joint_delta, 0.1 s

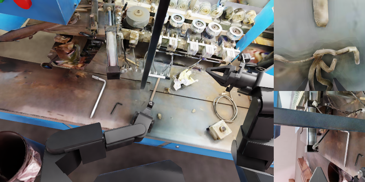R joints -34 34 -8 -113 -98 -59 67, 474 -266 350, 65 70 -28, -4 -33 -94, 0. L joints 56 -10 -93 91 64 47 -67, 399 -41 16, 17 -11 -98, -58 -81 -1, 25. Camera 230 88 766, 42 -16 -89, -18 -98 9

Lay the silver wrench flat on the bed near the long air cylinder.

L487520514489496566498497
